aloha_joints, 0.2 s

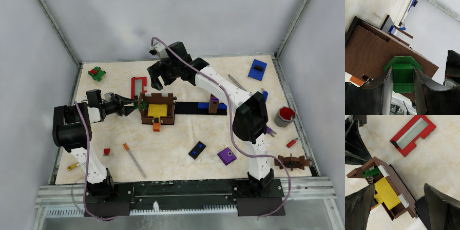R joints 40 119 115 -33 -13 -1, 422 85 221, 46 67 -58, 75 -64 -15, 75. L joints 9 108 48 17 61 -77, 385 201 100, 50 -80 -33, 52 -3 86, 27. Camera -194 7 963, 51 2 -86, -2 -100 -4
[0.153, 1.878, 0.834, 0.303, 1.057, -1.346, 0.30, 0.693, 2.077, 1.999, -0.578, -0.223, -0.016, 0.83]

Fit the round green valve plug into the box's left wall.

[0.145, 1.864, 0.918, 0.025, 1.019, -1.320, 0.00, 0.693, 2.077, 1.999, -0.578, -0.223, -0.016, 0.83]
